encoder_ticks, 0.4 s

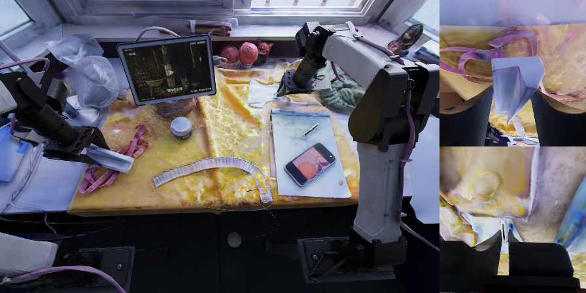R joints 5 143 128 -65 1 102, 528 -252 24, 17 0 -99, -98 13 -17, 9. L joints 9 101 69 -62 0 -72, 283 340 47, -8 -1 -100, 98 -17 -7, 51. Camera 55 4 547, 44 -3 -90, -4 -100 2
2106,3681,3509,1304,2058,3211,9,2146,3201,2830,1347,2045,1234,51

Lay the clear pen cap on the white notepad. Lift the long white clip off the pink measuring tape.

2106,3632,3514,1305,2058,3211,0,2145,3178,2856,1338,2045,1233,10
